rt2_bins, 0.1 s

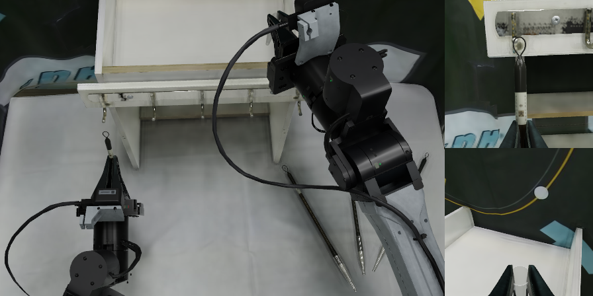R 513 -77 484, 91 41 -11, 41 -91 -1, 12. L 392 187 260, 97 2 24, 2 -100 -3, 7. Camera 79 3 1058, 39 0 -92, -1 -100 0

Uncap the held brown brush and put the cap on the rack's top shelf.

0 130 129 128 128 128 128 255 128 128 128 127 128 128 255
